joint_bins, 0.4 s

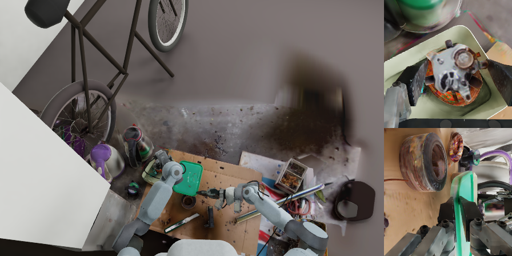R joints -29 49 -44 70 -67 39 27, 405 5 73, 10 95 -31, 8 30 95, 8. L joints 41 -75 -1 -85 -74 26 -78, 586 227 96, 50 34 -80, 57 -82 1, 68. Camera 65 15 1439, 48 2 -88, 3 -100 -1

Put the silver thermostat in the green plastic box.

128 128 128 128 128 128 128 0 129 127 132 141 134 119 139 69
